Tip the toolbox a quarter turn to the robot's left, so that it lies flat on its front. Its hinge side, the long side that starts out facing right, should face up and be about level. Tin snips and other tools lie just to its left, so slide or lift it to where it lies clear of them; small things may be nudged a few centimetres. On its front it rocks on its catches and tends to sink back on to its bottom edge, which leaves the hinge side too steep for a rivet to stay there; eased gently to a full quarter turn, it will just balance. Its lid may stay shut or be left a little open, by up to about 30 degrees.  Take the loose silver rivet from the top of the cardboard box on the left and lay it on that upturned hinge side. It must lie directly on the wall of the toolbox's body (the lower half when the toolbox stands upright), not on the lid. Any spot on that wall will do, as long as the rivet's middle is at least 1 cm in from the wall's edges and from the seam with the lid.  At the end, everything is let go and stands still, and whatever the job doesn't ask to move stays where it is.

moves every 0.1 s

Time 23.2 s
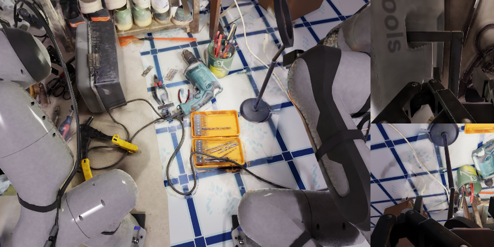C561 R576630364501586551400500501088e558590213 L377702425550586511416551483049e409595331

L483479499
L492495501498499502500
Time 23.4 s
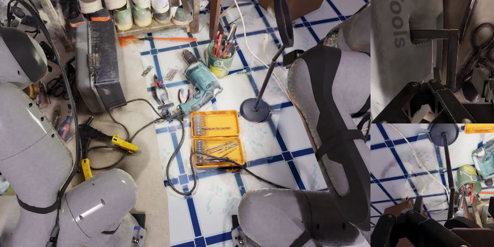C561 R576630364501586551400500501088e558590213 L374695424550586512416551484049e409593329

L497504503497499501500
L497506503497499501500
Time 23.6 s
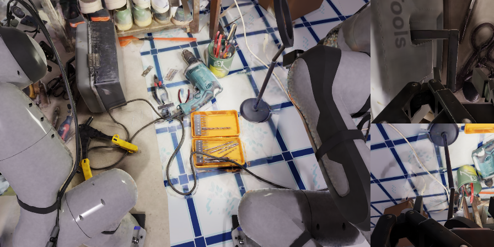C561 R576630364501586551400500501088e558590213 L374695424550586512416552484049e409593329

L497506504497499501500
L496505504497499502500
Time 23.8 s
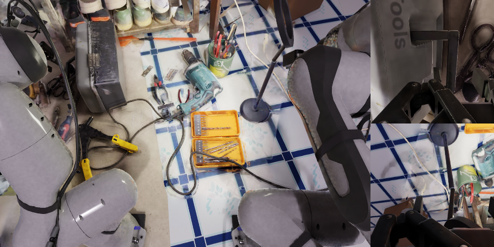C561 R576630364501586551400500501088e558590213 L374696424550586511416551484049e409593329

L496504505
L497502504
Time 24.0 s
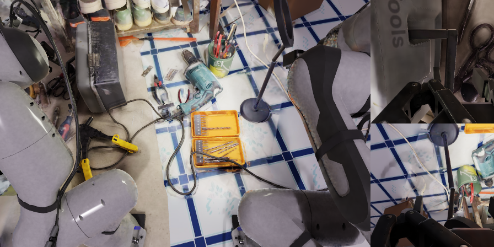C561 R576630364501586551400500501088e558590213 L373696425549587510415550483049e409594330

L498501503
L498500501
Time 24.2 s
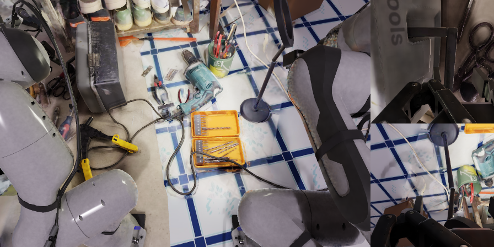C561 R576630364501586551400500501088e558590213 L373697425549587510415550482049e409595330

hold
hold
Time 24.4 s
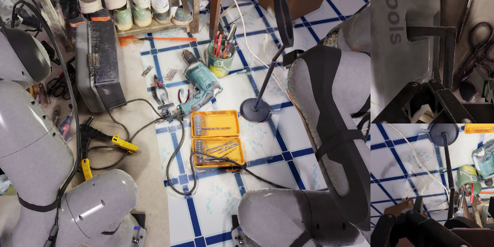C561 R576630364501586551400500501088e558590213 L373697425549587510415550482049e409595331

hold
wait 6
L492491483501504504500
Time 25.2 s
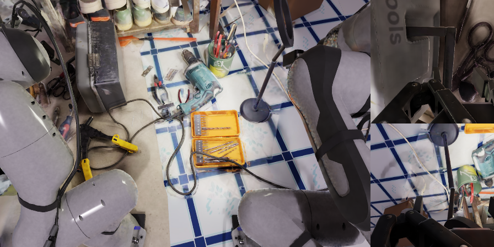C561 R576630364501586551400501501088e558590213 L373697425549587510415550482049e409595331

L483483468501508508500
L478473444502513513490
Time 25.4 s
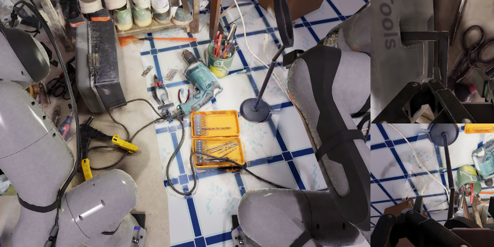C561 R576630364501586551400501501088e558590213 L370696423546588508413547483049e409594330

L477465426503516516490
L482466411503518518487
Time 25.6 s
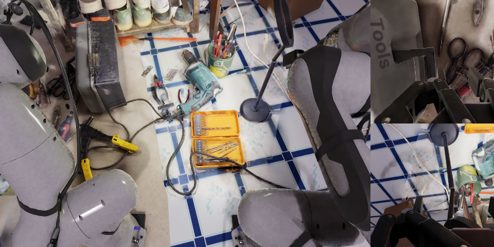C561 R576630364501586551400501501088e558590213 L364691412538592503408538491038e411587324

L486472405504519519494
L491485401505520519490
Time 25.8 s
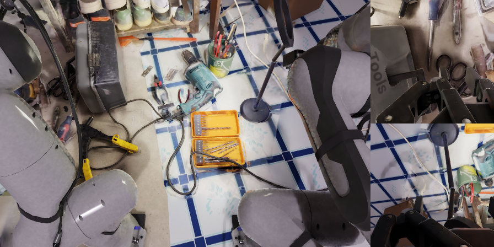C561 R576630364501586551400501501088e558590213 L359686399529596500404529500032e415580317

L493497401505521519494
L492511403505521520489
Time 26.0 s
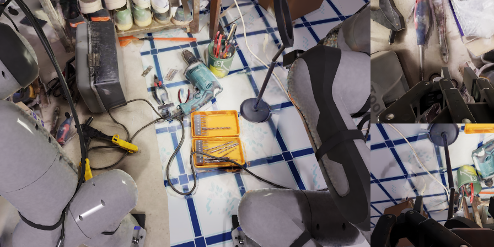C561 R576630364501586551400501501088e558590213 L356686385520598498402520509025e420573308

L489521406505522520494
L491524422505519517493
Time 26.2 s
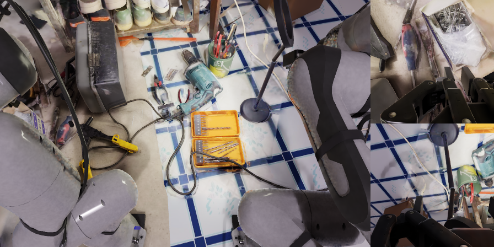C561 R576630364501586551400501501088e558590213 L352689371510599496402511518020e423569301

L494524438505516514500
L499515463505512509500
